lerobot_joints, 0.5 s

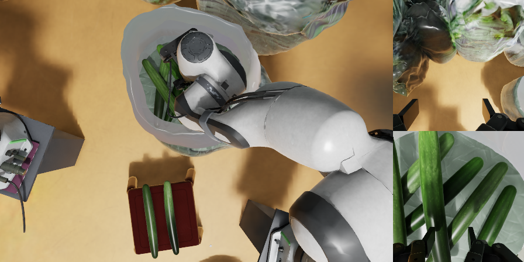R joints 45 40 7 -111 -15 150 9, 373 8 473, 4 -3 -100, 81 -59 5, 51. L joints 6 -62 5 -162 2 127 7, 350 536 888, 46 2 -89, 2 -100 -2, 88. Camera 169 -14 1431, 5 -4 -100, 35 -94 6
{"right_j1.pos": 45.0, "right_j2.pos": 40.5, "right_j3.pos": 7.4, "right_j4.pos": -110.7, "right_j5.pos": -15.0, "right_j6.pos": 149.8, "right_j7.pos": 8.9, "right_grip.pos": 58, "left_j1.pos": 5.8, "left_j2.pos": -62.4, "left_j3.pos": 5.0, "left_j4.pos": -161.9, "left_j5.pos": 2.1, "left_j6.pos": 126.7, "left_j7.pos": 7.1, "left_grip.pos": 100}

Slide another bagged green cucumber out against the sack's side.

{"right_j1.pos": 53.4, "right_j2.pos": 39.0, "right_j3.pos": -2.0, "right_j4.pos": -109.7, "right_j5.pos": -14.8, "right_j6.pos": 136.2, "right_j7.pos": 31.5, "right_grip.pos": 53, "left_j1.pos": 5.8, "left_j2.pos": -62.4, "left_j3.pos": 5.0, "left_j4.pos": -161.9, "left_j5.pos": 2.1, "left_j6.pos": 126.7, "left_j7.pos": 7.1, "left_grip.pos": 100}
